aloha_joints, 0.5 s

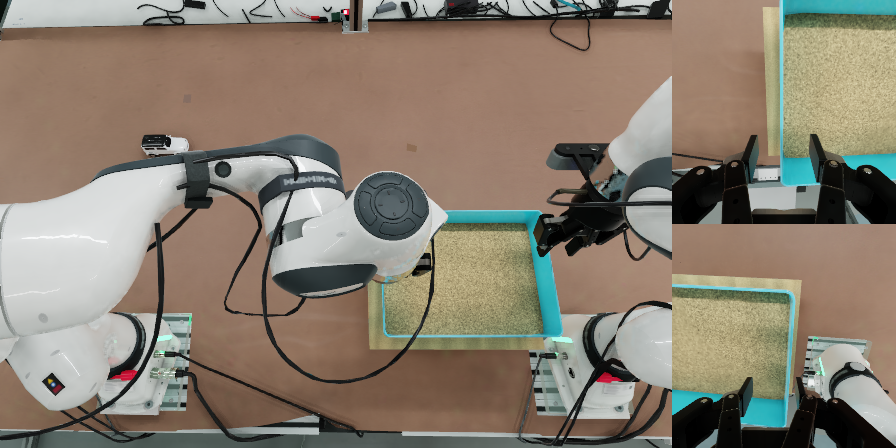R joints 15 -55 16 -154 23 87 19, 148 -339 336, -26 7 -96, 2 -100 -8, 51. L joints -45 -2 -33 -115 -1 118 -79, 106 -35 336, 2 -8 -100, 0 -100 8, 51. Camera -36 34 1033, 32 2 -95, 0 -100 -2
[-0.793, -0.035, -0.568, -2.006, -0.021, 2.060, -1.374, 0.57, 0.258, -0.964, 0.286, -2.691, 0.399, 1.517, 0.332, 0.57]

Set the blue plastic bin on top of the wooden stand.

[-0.784, -0.038, -0.569, -1.994, -0.049, 2.023, -1.348, 0.57, 0.240, -0.985, 0.276, -2.695, 0.375, 1.489, 0.344, 0.57]
